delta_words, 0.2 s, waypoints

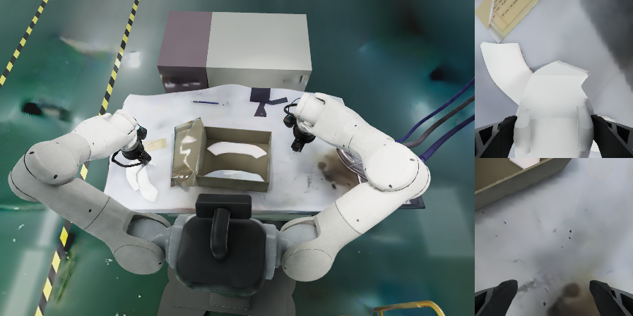R 242 949 553, 3 99 14, 51 -13 85, 59. L -384 1027 521, -1 100 5, 87 3 -49, 54. Camera 1150, 0 89 46, 100 0 0

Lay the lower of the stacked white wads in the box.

R tipaway 0 close 1 L right 25 up 50 away 1 tipaway 2 cw 5 tipleft 1 close 16
